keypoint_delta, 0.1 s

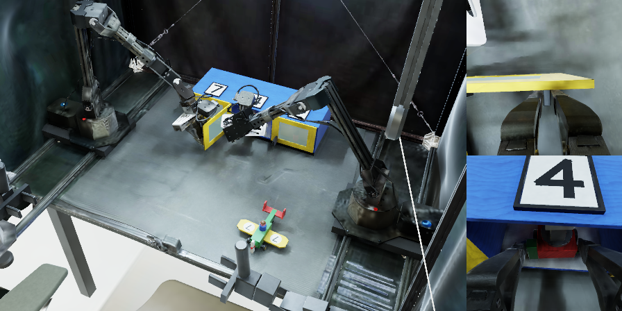R 67 1013 1267, 32 45 84, 94 -2 -35, 58. L -101 1038 1196, 36 90 -26, -59 1 -81, 8. Camera 1076, 0 68 73, 100 0 0

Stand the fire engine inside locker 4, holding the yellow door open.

R501504499540501486463502514 L500500500503500504497500496
